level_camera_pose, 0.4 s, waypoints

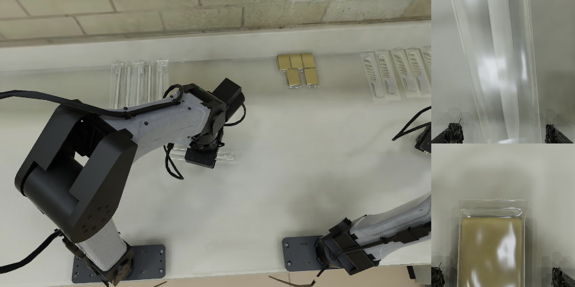R 538 684 281, 23 87 43, 87 1 -49, 62. L -39 678 253, -4 100 2, 25 -1 97, 47. Camera 702, -2 92 39, 100 2 0
R635671320523587543587501451062 L490669313496600502525499597047

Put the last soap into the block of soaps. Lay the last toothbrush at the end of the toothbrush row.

R635671321525586543587500450062 L491672314497600501525499597048
